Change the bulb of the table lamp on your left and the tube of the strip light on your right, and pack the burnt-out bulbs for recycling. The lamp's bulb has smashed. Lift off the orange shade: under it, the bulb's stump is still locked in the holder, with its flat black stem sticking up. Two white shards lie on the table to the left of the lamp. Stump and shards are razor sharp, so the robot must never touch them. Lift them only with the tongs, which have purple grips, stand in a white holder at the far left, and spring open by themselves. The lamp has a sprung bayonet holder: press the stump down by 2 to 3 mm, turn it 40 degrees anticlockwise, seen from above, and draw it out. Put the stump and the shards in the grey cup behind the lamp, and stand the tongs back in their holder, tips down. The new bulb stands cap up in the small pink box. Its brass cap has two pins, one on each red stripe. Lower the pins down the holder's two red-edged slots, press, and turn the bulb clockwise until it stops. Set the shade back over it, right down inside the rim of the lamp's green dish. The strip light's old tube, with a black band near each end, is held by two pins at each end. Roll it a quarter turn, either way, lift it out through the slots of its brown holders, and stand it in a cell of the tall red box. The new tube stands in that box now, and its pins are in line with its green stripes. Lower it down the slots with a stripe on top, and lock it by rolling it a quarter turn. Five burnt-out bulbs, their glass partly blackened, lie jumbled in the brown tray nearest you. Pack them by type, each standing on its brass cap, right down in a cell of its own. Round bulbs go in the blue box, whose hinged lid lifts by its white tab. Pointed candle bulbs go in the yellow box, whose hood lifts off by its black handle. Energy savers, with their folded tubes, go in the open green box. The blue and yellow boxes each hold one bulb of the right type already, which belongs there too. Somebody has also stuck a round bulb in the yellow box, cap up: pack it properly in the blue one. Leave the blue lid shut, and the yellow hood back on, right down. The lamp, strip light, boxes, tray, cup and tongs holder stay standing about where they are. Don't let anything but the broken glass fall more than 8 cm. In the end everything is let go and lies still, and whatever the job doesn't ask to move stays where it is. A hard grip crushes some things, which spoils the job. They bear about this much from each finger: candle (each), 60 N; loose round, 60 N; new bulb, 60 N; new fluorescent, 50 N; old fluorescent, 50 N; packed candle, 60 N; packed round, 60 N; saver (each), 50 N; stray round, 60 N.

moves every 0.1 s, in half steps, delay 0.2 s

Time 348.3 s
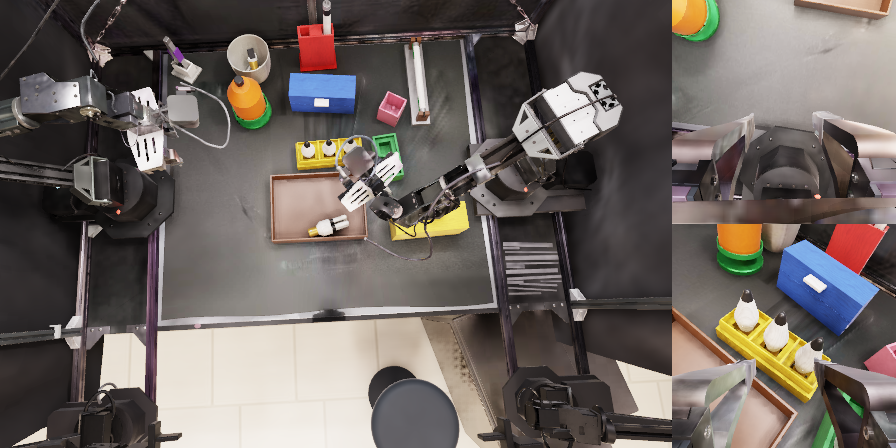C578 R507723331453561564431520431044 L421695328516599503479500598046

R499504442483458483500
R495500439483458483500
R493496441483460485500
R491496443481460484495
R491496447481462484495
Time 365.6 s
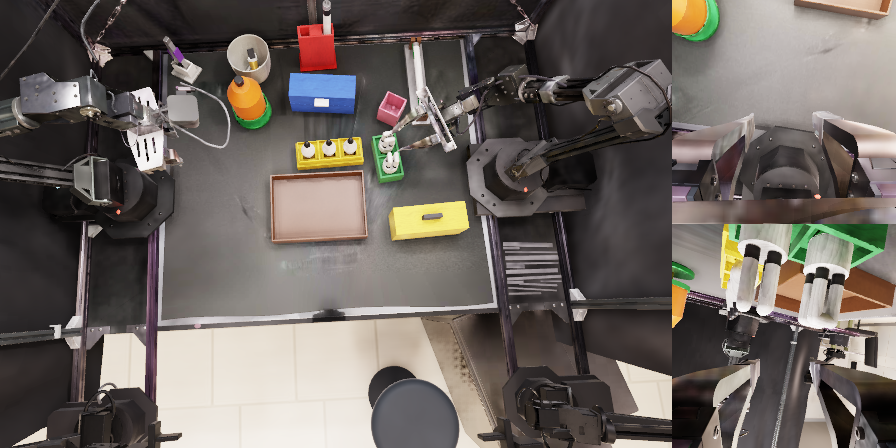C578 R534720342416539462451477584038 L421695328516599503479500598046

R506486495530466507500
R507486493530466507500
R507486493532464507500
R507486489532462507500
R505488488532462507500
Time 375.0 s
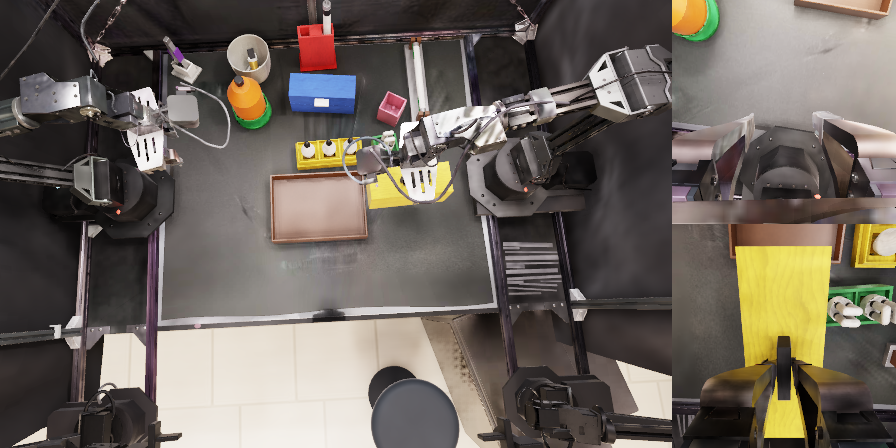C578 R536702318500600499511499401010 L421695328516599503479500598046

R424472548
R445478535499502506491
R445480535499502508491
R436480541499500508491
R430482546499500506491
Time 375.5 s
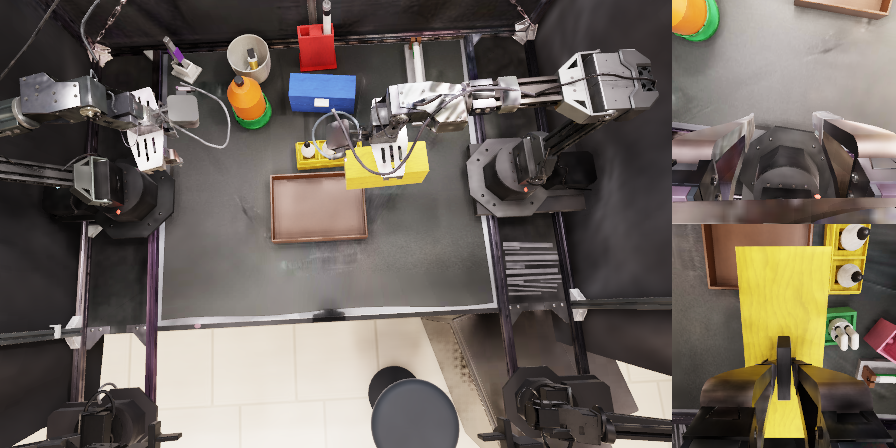C578 R524700327501600499510499401010 L421695328516599503479500598046

R425482552499502506491
R423484550499500508491
R423484552501500508491
R445482537501500508491
R445482537501502508491
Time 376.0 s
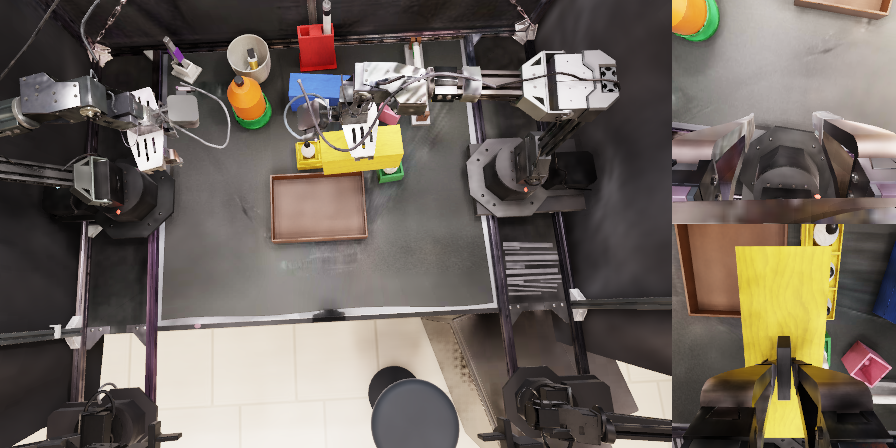C578 R510701337502600499510499401010 L421695328516599503479500598046

R434482543499500508491
R440482543499500508491
R450488540501502508491
R453490530501500510491
R468514517501500508491
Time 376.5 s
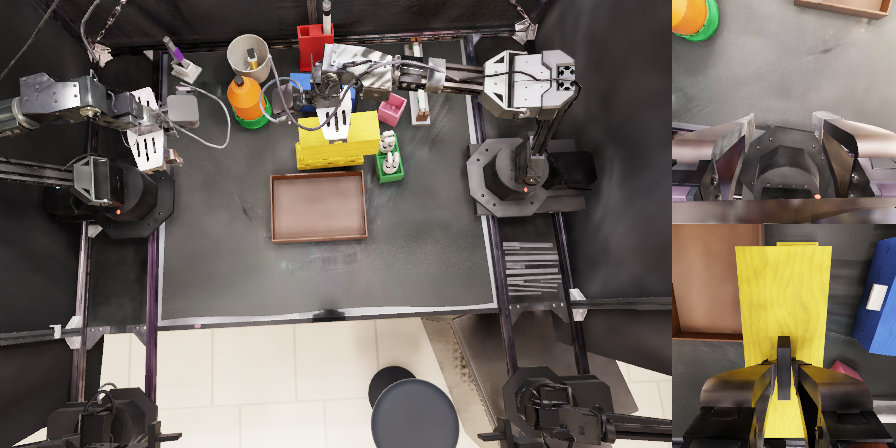C578 R500703346502600499510498400010 L421695328516599503479500598046

R483528511501500506491
R494528505
R498528504
R496520504
R495516506
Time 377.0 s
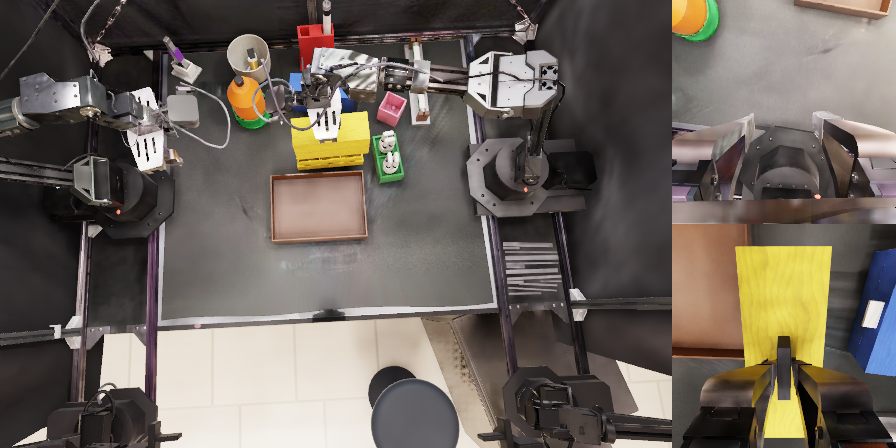C578 R497712347502600499510499400010 L421695328516599503479500598046

R495510506
R495502506
R496498504
R496498504
R495500506
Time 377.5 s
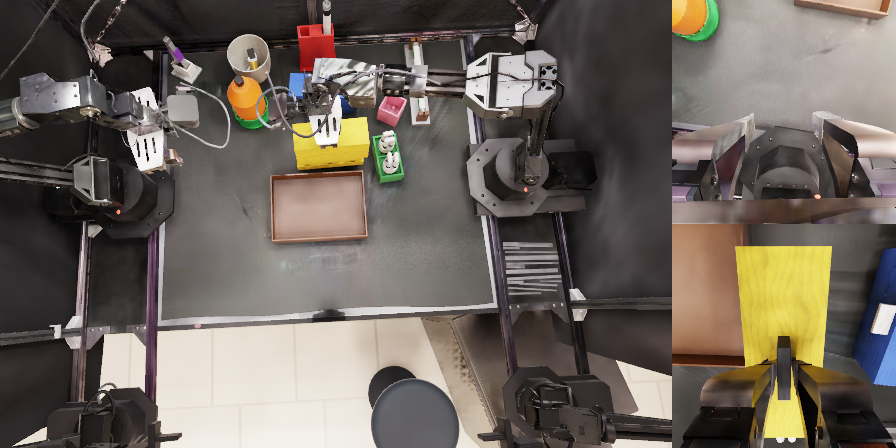C578 R497717347502600499510499400010 L421695328516599503479500598046

R494500505
R494496505
R494490505
R494486505
R496484504
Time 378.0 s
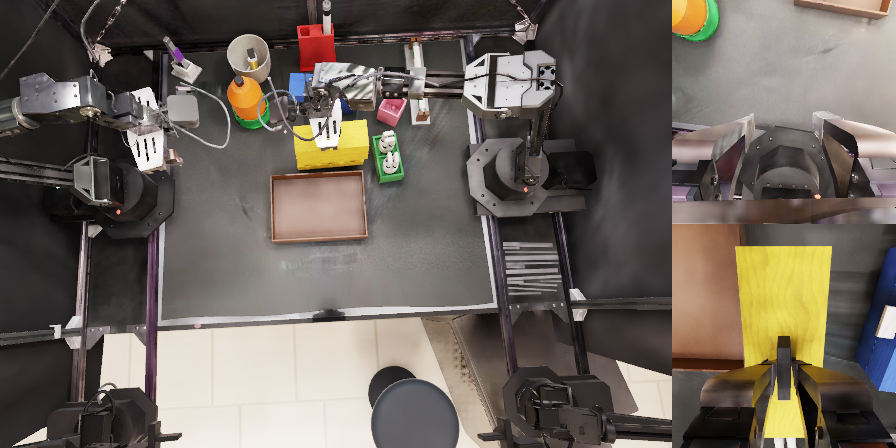C578 R497720348502600499510499400010 L421695328516599503479500598046

R496484504
R494482505
R494482505
R494482505
R494482503
R494482501
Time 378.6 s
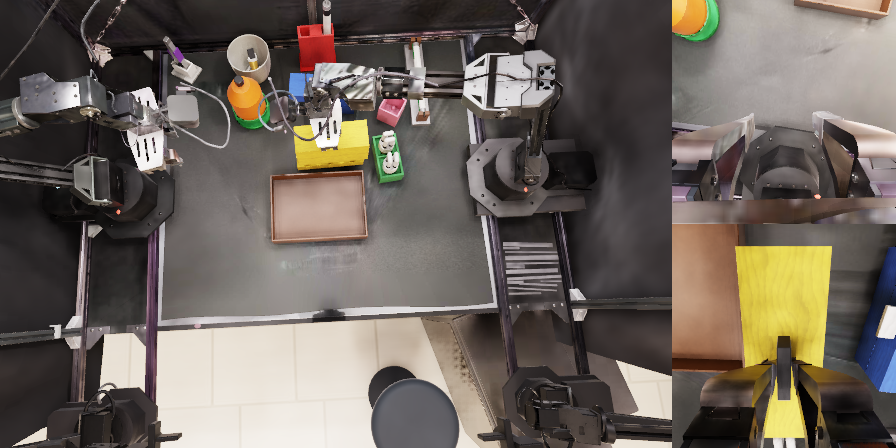C578 R497721348502600499509499400010 L421695328516599503479500598046

R494482501
R494486501
R498492500
R498496500
hold
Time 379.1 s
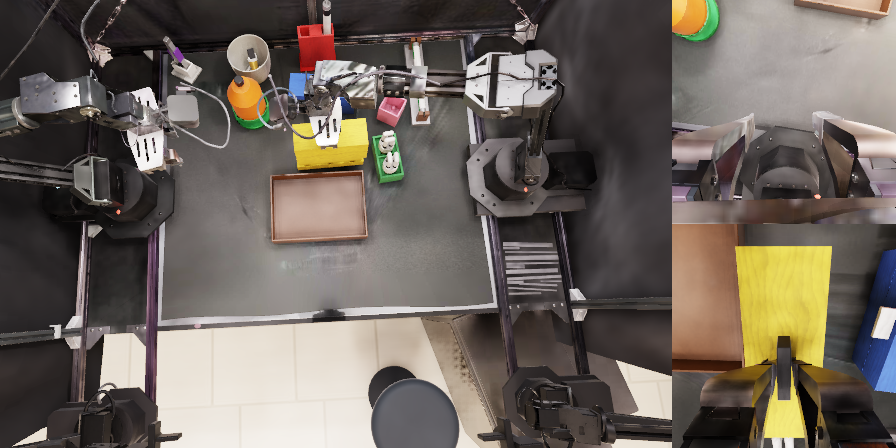C578 R496719348500600499509499400010 L421695328516599503479500598046

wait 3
R500506502498500500491
R500512502494500501491
R502510502
R504510500
R508516499
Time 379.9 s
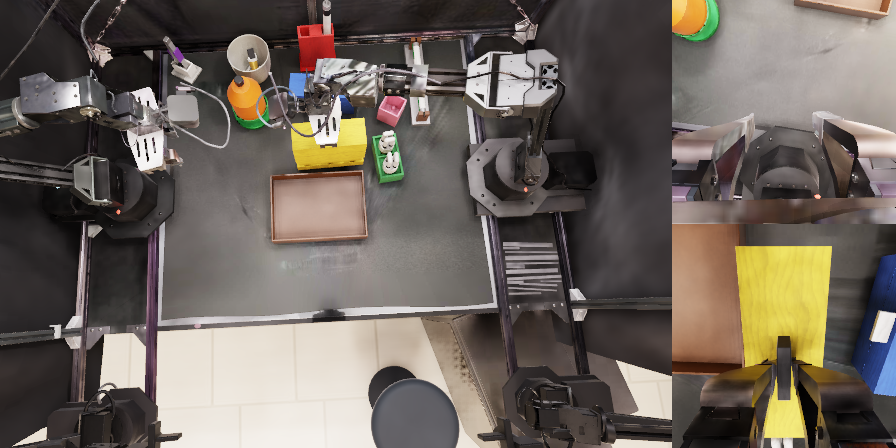C578 R495719349497600498510498400010 L421695328516599503479500598046

R508520495
R510524497
R510526497
R508530497
R508530497
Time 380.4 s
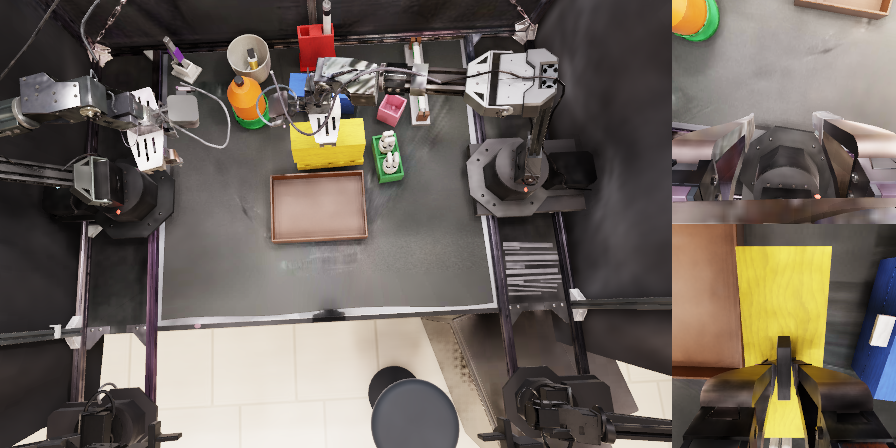C578 R495720349496600497509498400010 L421695328516599503479500598046

R508532497499500494491
R510536495499500492491
R510540497499500492491
R510542497499500492491
R512542497499500492491
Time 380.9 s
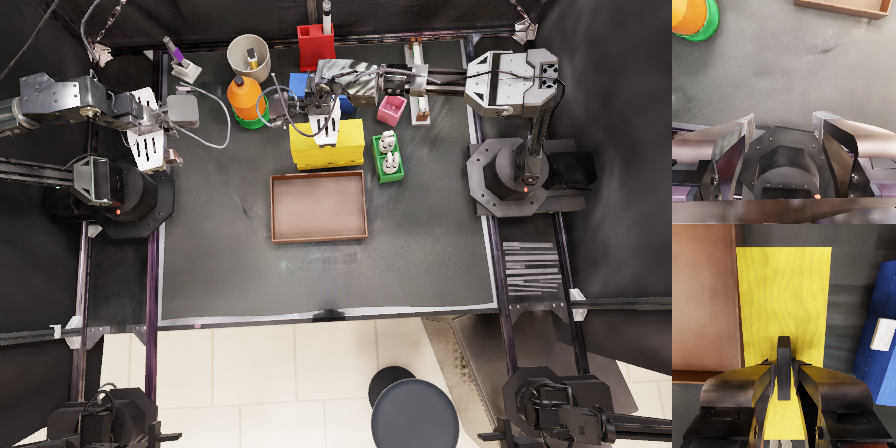C578 R494721349495600497509498400010 L421695328516599503479500598046

R514540497499500490491
R516536495499500490491
R516536495499500490491
R516536495499498488491
R516536495499498488491
